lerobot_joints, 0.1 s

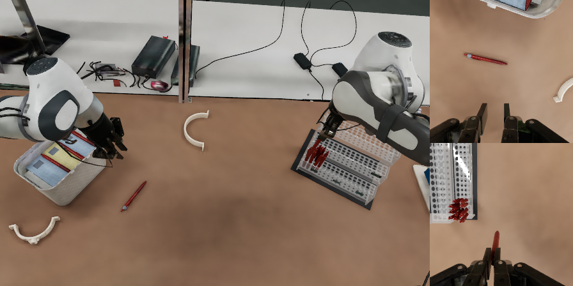R joints -2 -1 11 -111 5 111 127, 546 -410 346, 0 7 -100, -88 48 4, 9. L joints -11 12 -18 -113 -18 132 -89, 535 184 250, 0 -34 -94, 96 -27 10, 25. Camera -10 -6 1097, 57 -9 -82, -3 -100 9
{"right_j1.pos": -1.6, "right_j2.pos": -0.7, "right_j3.pos": 11.0, "right_j4.pos": -111.3, "right_j5.pos": 4.5, "right_j6.pos": 111.2, "right_j7.pos": 127.3, "right_grip.pos": 10, "left_j1.pos": -11.2, "left_j2.pos": 12.1, "left_j3.pos": -18.4, "left_j4.pos": -113.0, "left_j5.pos": -18.4, "left_j6.pos": 132.0, "left_j7.pos": -89.5, "left_grip.pos": 29}

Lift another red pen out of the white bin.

{"right_j1.pos": -2.8, "right_j2.pos": 3.0, "right_j3.pos": 9.6, "right_j4.pos": -106.5, "right_j5.pos": -0.5, "right_j6.pos": 109.4, "right_j7.pos": 128.9, "right_grip.pos": 0, "left_j1.pos": -11.5, "left_j2.pos": 12.8, "left_j3.pos": -17.0, "left_j4.pos": -111.5, "left_j5.pos": -12.4, "left_j6.pos": 130.0, "left_j7.pos": -88.9, "left_grip.pos": 29}
